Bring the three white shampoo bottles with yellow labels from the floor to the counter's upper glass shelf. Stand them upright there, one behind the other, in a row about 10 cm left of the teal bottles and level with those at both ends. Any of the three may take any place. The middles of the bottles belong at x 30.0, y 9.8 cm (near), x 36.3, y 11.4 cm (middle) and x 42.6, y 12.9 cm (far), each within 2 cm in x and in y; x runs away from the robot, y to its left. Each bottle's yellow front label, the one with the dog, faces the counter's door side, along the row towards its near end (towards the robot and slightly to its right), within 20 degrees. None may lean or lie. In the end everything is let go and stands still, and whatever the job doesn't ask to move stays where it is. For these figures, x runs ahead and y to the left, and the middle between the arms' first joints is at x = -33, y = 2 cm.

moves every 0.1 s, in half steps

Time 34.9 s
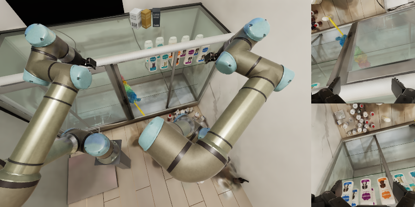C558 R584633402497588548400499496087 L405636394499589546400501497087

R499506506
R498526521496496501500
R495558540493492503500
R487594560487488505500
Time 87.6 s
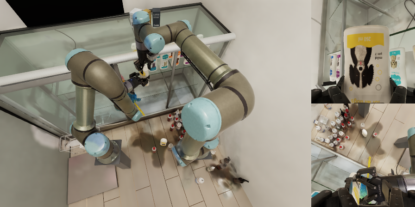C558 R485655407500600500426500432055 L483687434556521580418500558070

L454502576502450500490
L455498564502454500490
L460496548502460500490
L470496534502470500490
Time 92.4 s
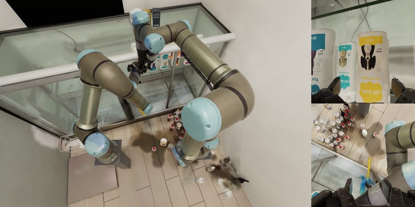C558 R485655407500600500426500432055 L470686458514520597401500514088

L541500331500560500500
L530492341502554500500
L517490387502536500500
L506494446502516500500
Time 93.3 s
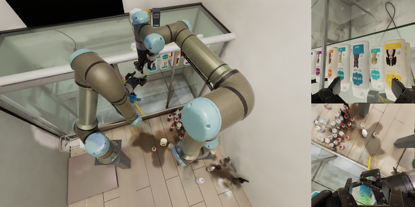C558 R485655407500600500426500432055 L475685432542519589410500543088

L494502491498506502500
L488502478498514502500
L481502463498520502500
L478502449498526502500
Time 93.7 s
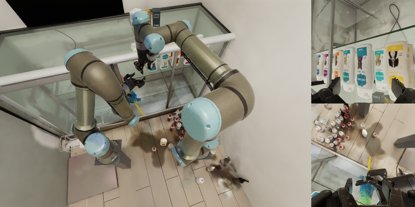C558 R485655407500600500426500432055 L474686429549521585413499550088

L475500436498528500500
L475498421498532500500
L474494409500532500500
L475492401500534500500
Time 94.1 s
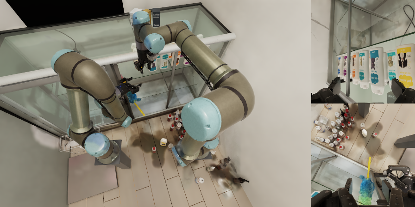C558 R485655407500600500426500432055 L469686413566522572426500568088

L476490397502532498500
L476486397502532498500
L479484402504528497500
L484484416502524498500
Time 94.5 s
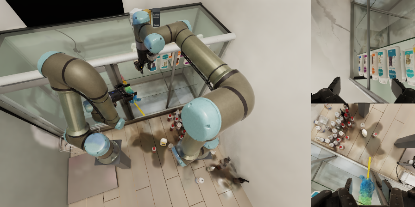C558 R485655407500600500426500432055 L465684394579520558441500581088

L489488433502518498500
L494490458502510498500
L497496482
hold
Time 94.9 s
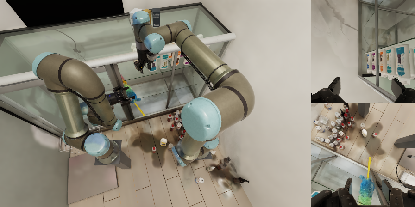C558 R485655407500600500426500432055 L463682387583519553446500584088

hold
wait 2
R498508502
R498536511500498500500
R498576519500492500500
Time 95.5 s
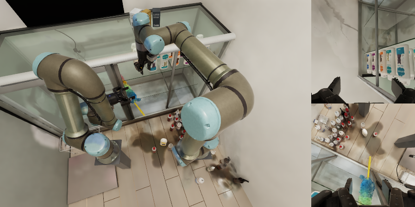C558 R485658408500600500427500432055 L463682387583519553446500584088

R498614523500488500500
R502644520500484500500
R507666515500482500500
R515680503500480500500
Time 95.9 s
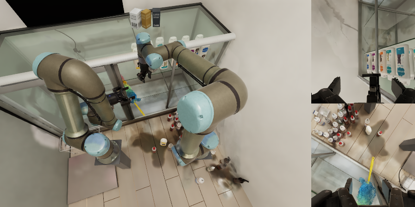C558 R486685411500600500434500424055 L463682387583519553446500584088

R520684490500480500500
R528682474500480500500
R533670461498480500500
R538652452498480500500
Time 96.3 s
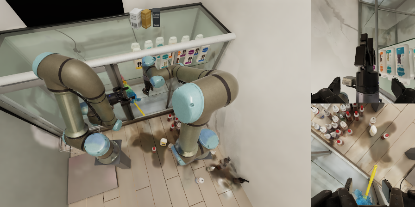C558 R491718406500600500445500417055 L463682387583519553446500584088

R537630448500482500500
R533604449500484500500
R526576456500488498500
R517546472500494498500
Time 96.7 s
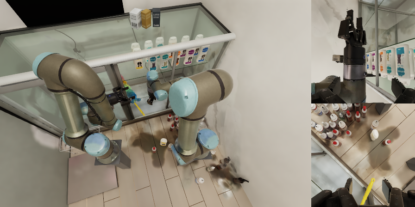C558 R497736398500600500453500412055 L463682387583519553446500584088

R508520488
R502504498
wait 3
R500506502
R500524508500498500500
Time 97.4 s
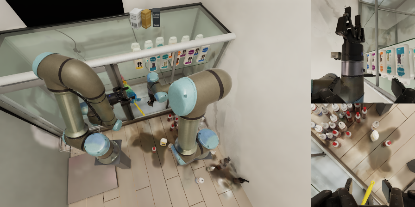C558 R497738397500600500453500412055 L463682387583519553446500584088

R499552516500496500500
R503582524500494500500
R505608527500492500500
R509632527500490500500
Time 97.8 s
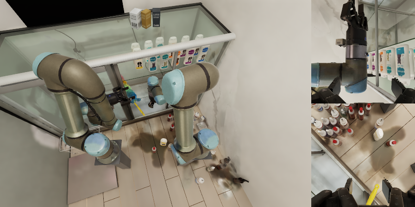C558 R498754401500600500457500410055 L463682387583519553446500584088

R514652520500488500500
R520668510500488500500
R527678495500488500500
R534686477500486500500
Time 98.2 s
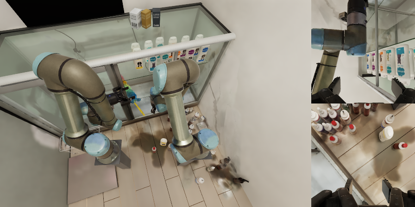C558 R502784402500600500464500407055 L463682387583519553446500584088

R541686459500486500500
R548684442500486500500
R553674425498486500500
R556662408498486500500
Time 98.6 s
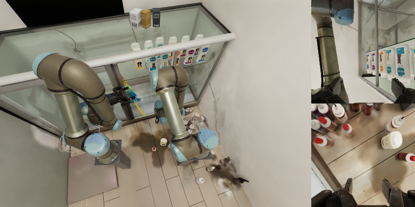C558 R510818391500600500473500404055 L463682387583519553446500584088

R554646398500486500500
R552628390500486500500
R550608389500488500500
R547586393500490500500
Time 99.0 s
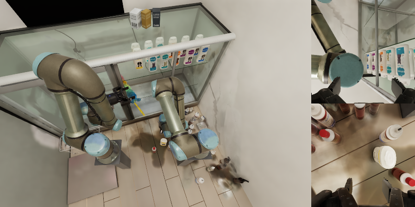C558 R519838374500600500480500402055 L463682387583519553446500584088

R538568403500492502500
R531550419500492500500
R522534437
R513520463
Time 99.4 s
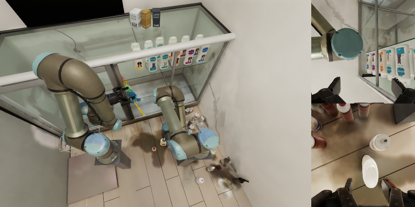C558 R525849357500600500485500401055 L463682387583519553446500584088

R505508485
hold
hold
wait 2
R500512498500498502500
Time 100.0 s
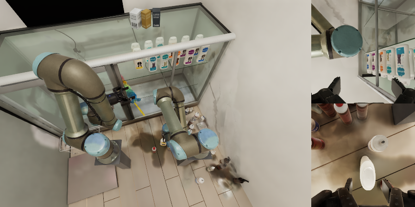C558 R526850356500600500485500401055 L463682387583519553446500584088

R499524496
R499534494500496500500
R499532494
R501532494
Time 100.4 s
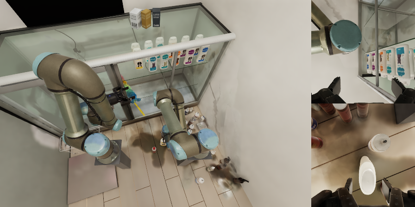C558 R526855355500600500487500401055 L463682387583519553446500584088

R499532496
R500532498
R500532498
R502534498
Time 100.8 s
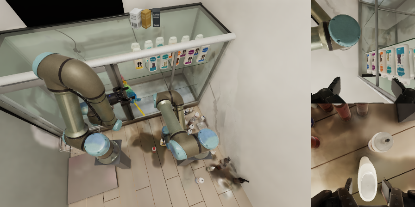C558 R526861355500600500487500401055 L463682387583519553446500584088

R500534500
R500534500
R500526498
R502514498
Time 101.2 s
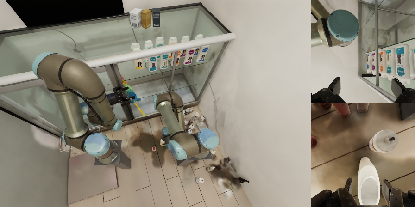C558 R526866355500600500487500401055 L463682387583519553446500584088

R500504498
R500502498500500500460
R500502498500500500460
R500502500500500500460
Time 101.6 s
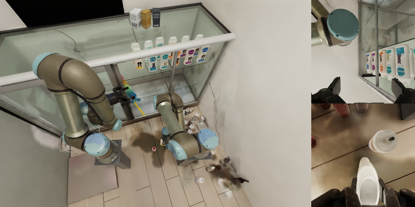C558 R526867355500600500487500401037 L463682387583519553446500584088

R500502500500500500462
R500502500498500500463
R500502500500500500463
R500488500
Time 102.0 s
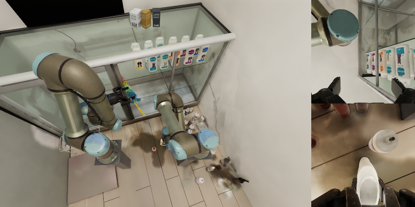C558 R526867355500600500487500401037 L463682387583519553446500584088

R500476500
R500466500
R498466502
R498466502
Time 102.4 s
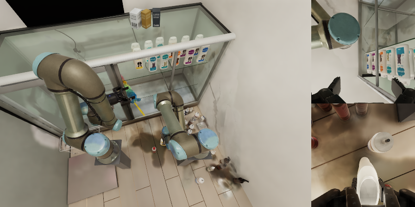C558 R526861355500600500487500401037 L463682387583519553446500584088

R498466502
R499466504
R498466502
R498478502
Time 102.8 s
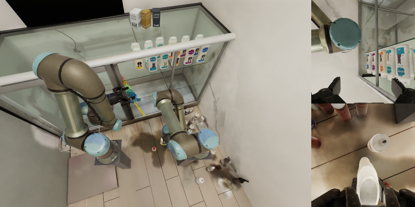C558 R526856355500600500487500401037 L463682387583519553446500584088

R498490502
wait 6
R499498506
R494490522500502500490
R486476545498504500490
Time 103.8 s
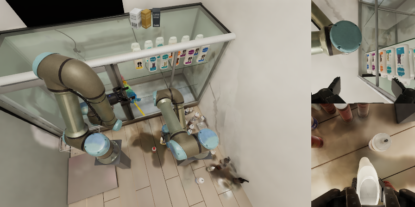C558 R525854357500600500486500401037 L463682387583519553446500584088

R476460568500506500490
R470444585500508500490
R464428599500510500490
R460410610500512500490
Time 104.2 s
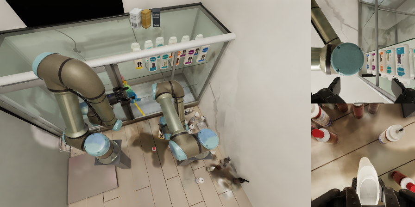C558 R519843373500600500481500402037 L463682387583519553446500584088

R456390610500514500490
R454372609500514500490
R455354602500514500490
R455340592500514500490
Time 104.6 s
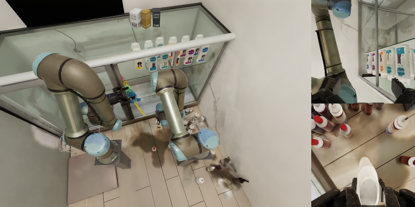C558 R511819393500600500472500404037 L463682387583519553446500584088

R458330577500516500490
R463324562500516500490
R468322545500516500490
R475324527500514500490
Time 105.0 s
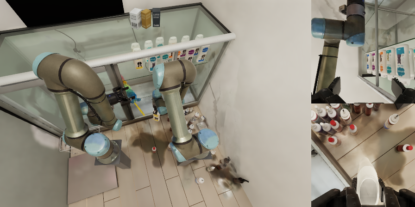C558 R504787404500600500463500407037 L463682387583519553446500584088

R480332512500514500490
R486344501500512500490
R490362490500512500490
R493382485500510500490
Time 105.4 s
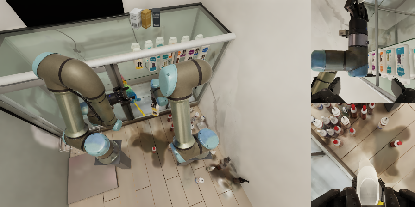C558 R501759404500600500455500411037 L463682387583519553446500584088

R497404482500508500490
R499430484
R502458487500504500490
R501484494
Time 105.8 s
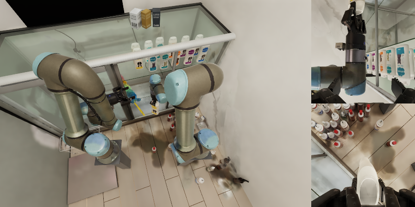C558 R501747402500600500453500412037 L463682387583519553446500584088

R502496498
hold
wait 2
R498496502
R490478512500502500490
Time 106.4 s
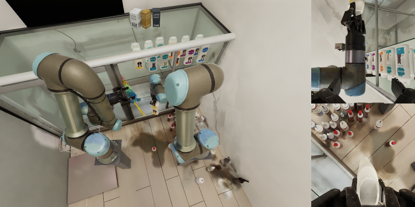C558 R501746402500600500452500412037 L463682387583519553446500584088

R479450528500508500490
R467418541500512500490
R460392544500516500490
R455368543502516502490
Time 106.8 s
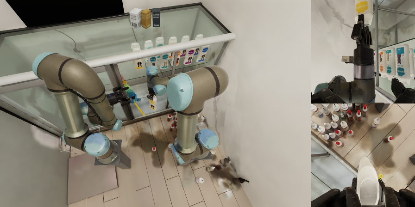C558 R495731408500600499445500416037 L463682387583519553446500584088

R456346537502518502490
R458330526500520500490
R461320512500522500490
R469320498500520500490
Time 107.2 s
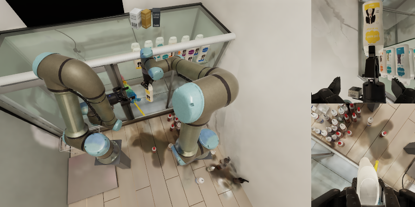C558 R489704413500600499436500423037 L463682387583519553446500584088

R477324486502518500490
R483340477500516500490
R490364471500514500490
R495396474500510502490
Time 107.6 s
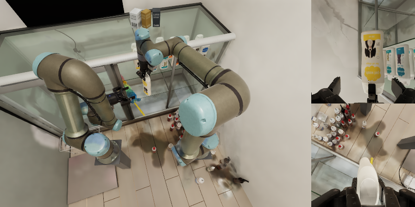C558 R485672408500600500428500431037 L463682387583519553446500584088

R499434482500506502490
R498470492
R500492498
hold
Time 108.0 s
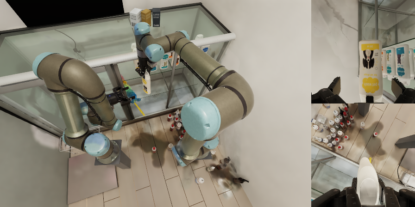C558 R485667407500600500426500432037 L463682387583519553446500584088

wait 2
L527506534
L597516601
L670524651
L671518628
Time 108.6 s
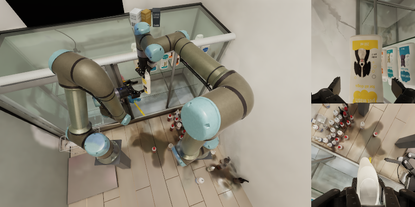C558 R485666407500600500426500432037 L482685405583519553446500584088

L598510563
L527502515
hold
hold
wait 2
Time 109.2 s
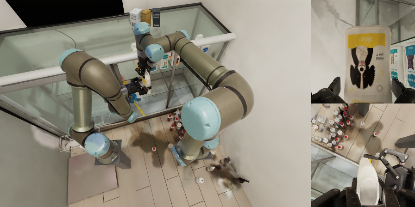C558 R485666407500600500426500432037 L490686410583519553446500584088

L500498500500500500460
L500498500500500500460
L500498500500500500460
L500498500500500500460
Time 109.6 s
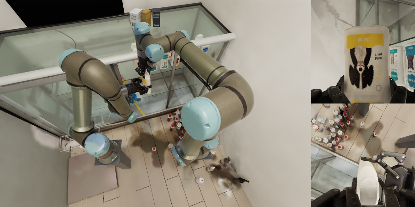C558 R485666407500600500426500432037 L490686410583519553446500584071

L500498500500500500460
L500498500500500500460
L500498498500500500460
hold
